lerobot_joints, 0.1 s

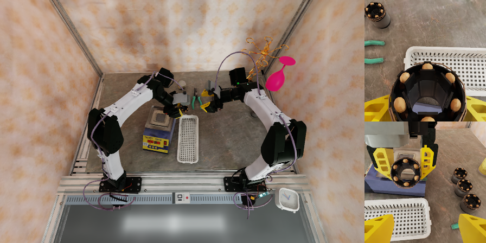R joints 10 95 78 -43 -56 -58, 347 -101 225, 13 86 -49, 99 -12 5, 63. L joints -27 109 97 -58 32 56, 328 9 173, -2 -61 -80, -100 4 0, 50. Camera -115 3 852, 49 0 -87, 0 -100 0
{"right_j1.pos": 10.2, "right_j2.pos": 94.9, "right_j3.pos": 78.3, "right_j4.pos": -43.3, "right_j5.pos": -55.6, "right_j6.pos": -58.3, "right_grip.pos": 68, "left_j1.pos": -27.2, "left_j2.pos": 109.3, "left_j3.pos": 97.4, "left_j4.pos": -58.2, "left_j5.pos": 32.0, "left_j6.pos": 55.8, "left_grip.pos": 54}

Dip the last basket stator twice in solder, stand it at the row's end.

{"right_j1.pos": 6.5, "right_j2.pos": 91.7, "right_j3.pos": 73.0, "right_j4.pos": -36.2, "right_j5.pos": -50.9, "right_j6.pos": -57.3, "right_grip.pos": 84, "left_j1.pos": -26.7, "left_j2.pos": 109.8, "left_j3.pos": 102.9, "left_j4.pos": -66.2, "left_j5.pos": 24.5, "left_j6.pos": 65.8, "left_grip.pos": 10}
